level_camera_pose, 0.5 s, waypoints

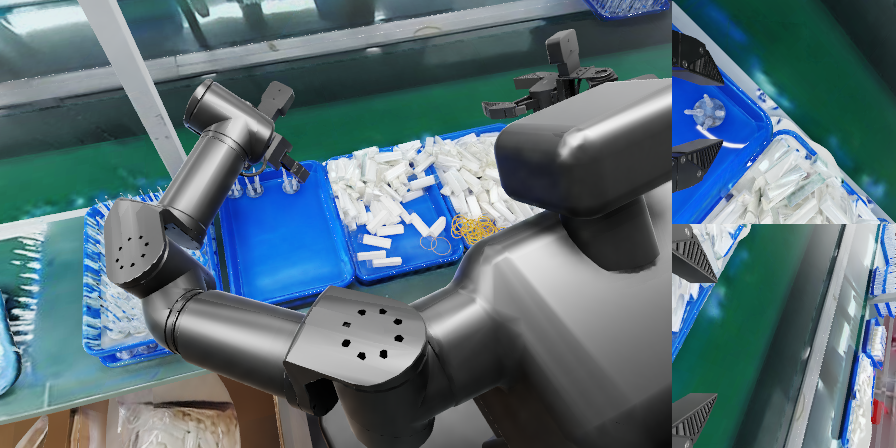R 360 735 768, -52 61 61, 75 -1 66, 108. L -103 804 607, 20 93 30, 83 0 -56, 59. Camera 885, 0 86 50, 100 0 0
R590684442448561561575499566108 L474701402520593530583500444059

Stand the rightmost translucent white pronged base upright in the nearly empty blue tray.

L474701402520593530583500444000
